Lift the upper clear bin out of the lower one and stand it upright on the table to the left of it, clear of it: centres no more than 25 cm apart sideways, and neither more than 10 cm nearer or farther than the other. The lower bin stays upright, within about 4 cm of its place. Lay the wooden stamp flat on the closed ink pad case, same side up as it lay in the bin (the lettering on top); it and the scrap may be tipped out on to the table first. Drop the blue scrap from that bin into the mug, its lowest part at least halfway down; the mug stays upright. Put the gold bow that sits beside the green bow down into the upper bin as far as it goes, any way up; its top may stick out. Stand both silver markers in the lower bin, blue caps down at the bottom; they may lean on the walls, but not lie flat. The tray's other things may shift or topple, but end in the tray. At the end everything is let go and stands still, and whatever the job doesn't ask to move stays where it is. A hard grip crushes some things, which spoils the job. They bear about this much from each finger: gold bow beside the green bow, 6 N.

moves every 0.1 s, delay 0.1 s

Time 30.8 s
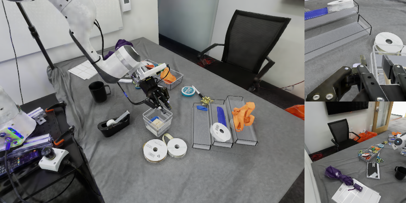C542 R512630382557553437428495431032e402506399

R499500500500500501468
R499500500500500501468
R499500500500500501472
R499500500499500501481
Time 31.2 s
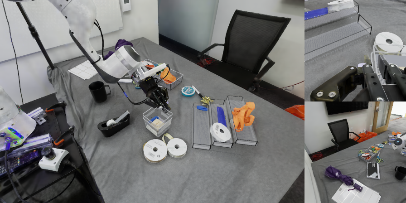C542 R512630382557553437428495431014e402506399

R499500500499500501491
hold
hold
hold
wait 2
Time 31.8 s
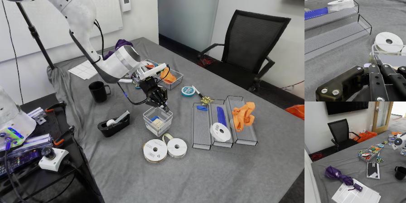C542 R512630382557553437428495431003e402506399

hold
hold
R499487500
R499473500
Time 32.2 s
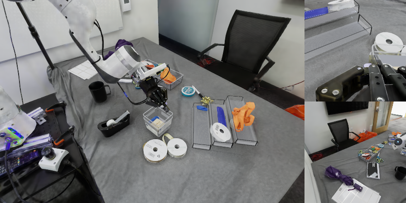C542 R512630382557553437428494430003e402506399

R499456500
R499440500
R496431498
R492428496
